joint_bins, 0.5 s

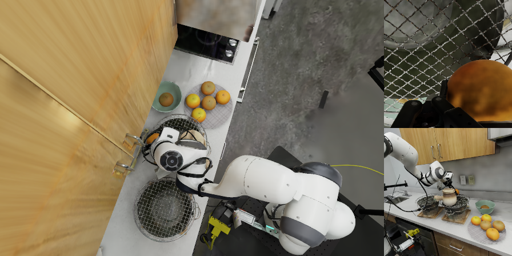R joints 3 7 10 -125 -31 154 62, 637 132 385, 45 -10 -89, 38 92 9, 73. Camera 353 220 1510, 18 -20 -96, -76 -65 0

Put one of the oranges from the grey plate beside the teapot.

128 129 128 129 129 128 127 94
